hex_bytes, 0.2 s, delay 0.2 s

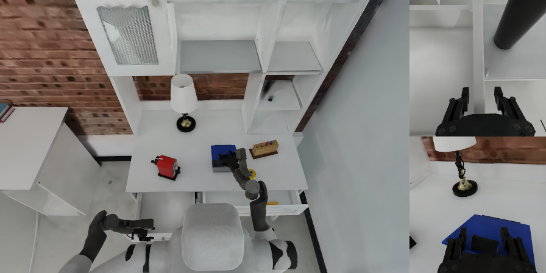R 116 1021 596, -38 28 88, 92 9 37, 51. L -258 1225 248, 59 81 0, 2 -1 -100, 39. Camera 1195, 1 82 57, 100 -1 0

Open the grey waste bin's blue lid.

8367F46C98E38927794818CE80A6EB7FB8037F8722
